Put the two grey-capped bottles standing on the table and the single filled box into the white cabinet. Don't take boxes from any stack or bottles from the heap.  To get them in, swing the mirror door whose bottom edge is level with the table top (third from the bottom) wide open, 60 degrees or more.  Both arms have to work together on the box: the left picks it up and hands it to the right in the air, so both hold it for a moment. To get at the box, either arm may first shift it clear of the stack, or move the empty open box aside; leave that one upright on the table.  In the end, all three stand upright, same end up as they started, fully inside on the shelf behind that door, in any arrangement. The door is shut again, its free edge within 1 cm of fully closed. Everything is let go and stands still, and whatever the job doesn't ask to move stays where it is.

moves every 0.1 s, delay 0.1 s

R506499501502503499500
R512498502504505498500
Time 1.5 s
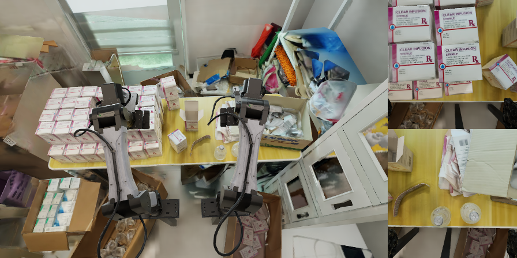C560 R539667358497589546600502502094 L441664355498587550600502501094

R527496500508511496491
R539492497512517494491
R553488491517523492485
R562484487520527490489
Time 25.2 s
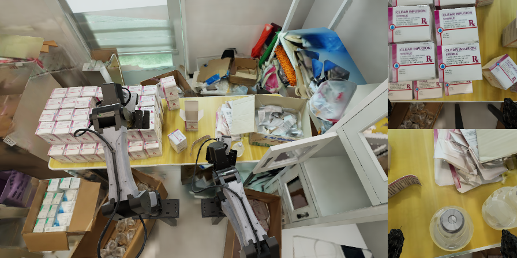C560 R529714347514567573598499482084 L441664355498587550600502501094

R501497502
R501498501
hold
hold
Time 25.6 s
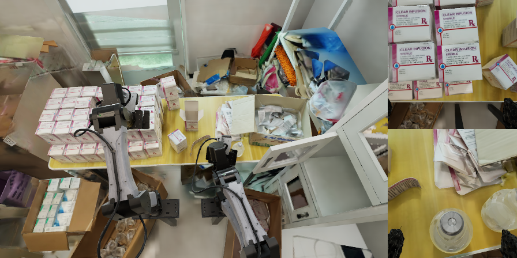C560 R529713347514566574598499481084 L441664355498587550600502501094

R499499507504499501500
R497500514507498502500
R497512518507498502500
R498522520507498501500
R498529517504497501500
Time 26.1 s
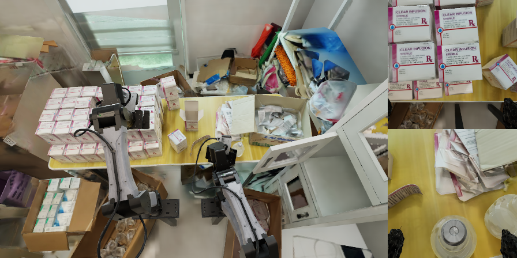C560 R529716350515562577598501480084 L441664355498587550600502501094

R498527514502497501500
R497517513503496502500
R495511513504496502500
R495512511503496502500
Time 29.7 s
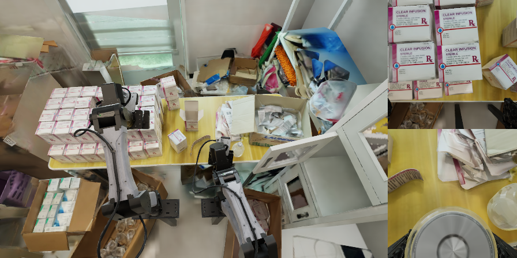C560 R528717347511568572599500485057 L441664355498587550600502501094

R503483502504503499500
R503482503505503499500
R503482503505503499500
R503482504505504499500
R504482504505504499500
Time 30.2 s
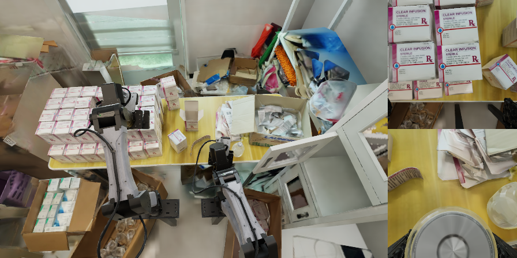C560 R528717346511568572599500485057 L441664355498587550600502501094

R504483503504504499500
R504483504504504499500
R504483504504504500500
R504482504505503500500
R504482504505503499500
R503483504504503499500
R503483504505503499500
R503483504504503499500
R504483504504503499500
R504482504505503499500
R504483504505503499500
R503483504504503499500
R503483504504503499500
R504483504504503499500
R504482504505503499500
R504483504504503499500
R503483504505503499500
R501479502503500499500
R499476501501497499500
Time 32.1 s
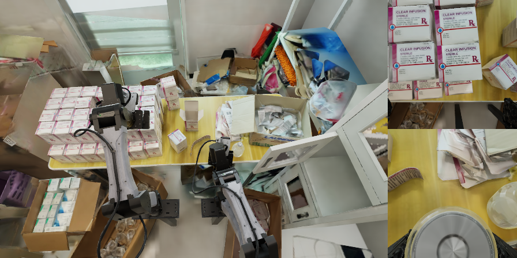C560 R528717346511568572599500485057 L441664355498587550600502501094

R498459502501493499500
R496445504501489500500
R498427505502488501500
R498419505502487501500
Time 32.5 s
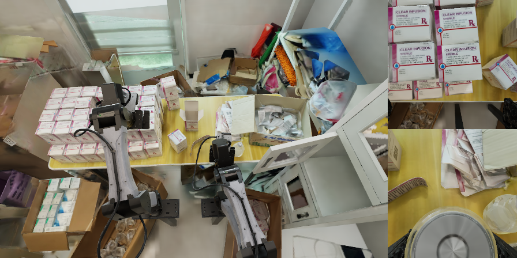C560 R528706347508567574599500489057 L441664355498587550600502501094

R506417501501491500500
R512420496500496500500
R526426488500505500500
R535430482499512500500
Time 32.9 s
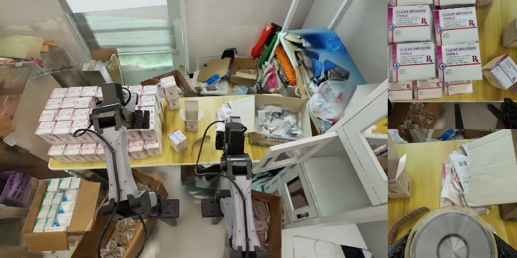C560 R534678350507563577600500490057 L441664355498587550600502501094

R546439473499520500500
R550444468499525500500
R551455462500528500500
R550462459501529500500
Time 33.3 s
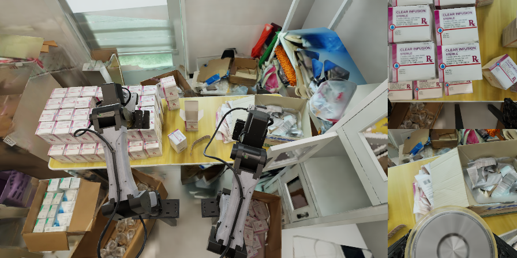C560 R552658345528562573593500464057 L441664355498587550600502501094

R548473456501529500500
R547477455502529499500
R548483454503529497500
R549486454504529495500
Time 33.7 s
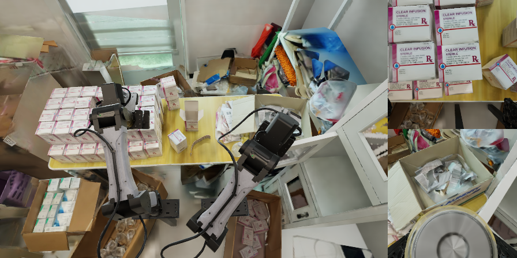C560 R572650331554561557573500431057 L441664355498587550600502501094

R552496453505529493500
R556505455505528491500
R556520458505525490500
R553524462505522487500
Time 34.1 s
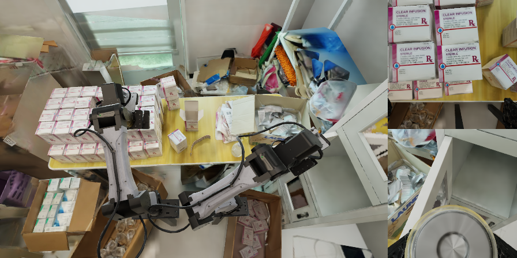C560 R590656313571562533542500409057 L441664355498587550600502501094

R550527471505517484500
R551526478504514482500
R551528489504509480500
R552528496504506478500
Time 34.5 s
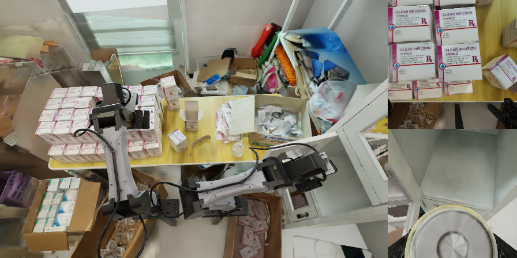C560 R603678303576562519524500403057 L441664355498587550600502501094

R552532504504504479500
R553533508504502479500
R554533510504502481500
R555532511504501483500
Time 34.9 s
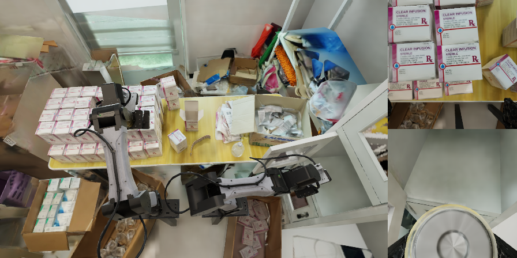C560 R614703304579559517522499402057 L441664355498587550600502501094

R559526512503501487500
R561521514503501490500
R566511515503501492500
R573501517503501492500
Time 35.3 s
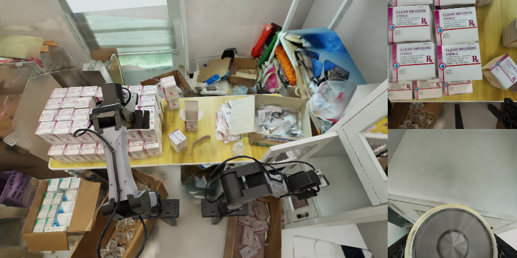C560 R625726306575564516522499402057 L441664355498587550600502501094

R578491518503501491500
R575491517502501493500
R566495516502501496500
R559498515501501499500
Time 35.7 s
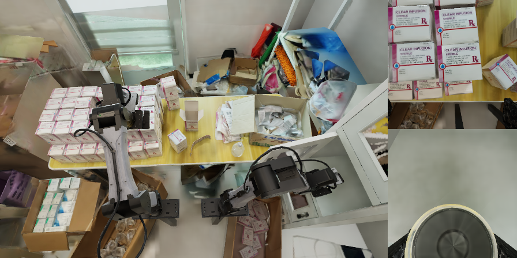C560 R646731310575564516521500402057 L441664355498587550600502501094

R554502514501501502500
R550505513500501504500
R549507513500501505500
R548509513500501506500
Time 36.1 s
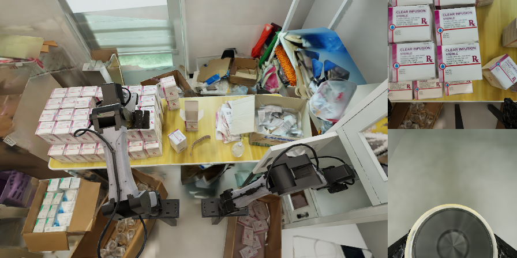C560 R664732314575564516522500402057 L441664355498587550600502501094

R547507513500501505500
R546505512500501504500
R537506511500501502500
R530507509500501500500
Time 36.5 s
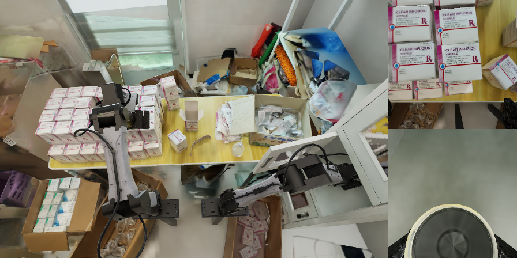C560 R680733317574565516522500402057 L441664355498587550600502501094

R517513507500501500500
R510517506500501499500
R506517505500501500500
R505514505
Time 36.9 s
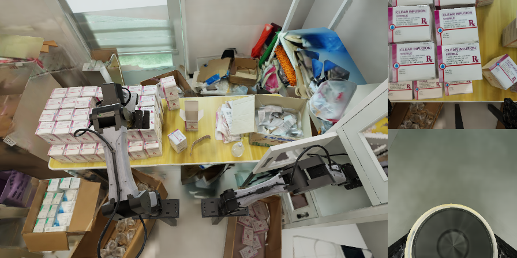C560 R684738318573567516522500402057 L441664355498587550600502501094

R506507505
R505507505
R504507505
R503507505
